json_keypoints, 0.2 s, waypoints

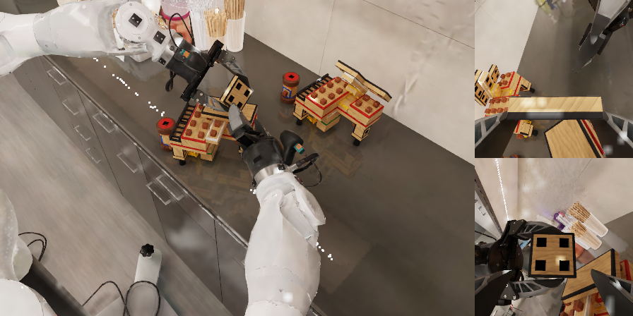R 534 -44 238, 43 90 3, 56 -24 -80, 75. L 565 17 233, 47 -69 -55, -83 -13 -54, 63. Camera 133 -458 807, 42 46 -78, 74 -67 0
{"right": {"points": [482.6, -152.4, 233.6, 508.0, -33.1, 275.2, 560.7, -55.5, 200.0]}, "left": {"points": [509.1, 99.8, 299.0, 531.0, 11.7, 210.2, 599.9, 22.9, 254.8]}}

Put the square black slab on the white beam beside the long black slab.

{"right": {"points": [475.2, -180.6, 233.5, 500.8, -60.9, 274.2, 553.4, -84.1, 199.0]}, "left": {"points": [500.1, 93.9, 304.6, 543.5, 19.1, 218.7, 577.3, 21.8, 243.9]}}
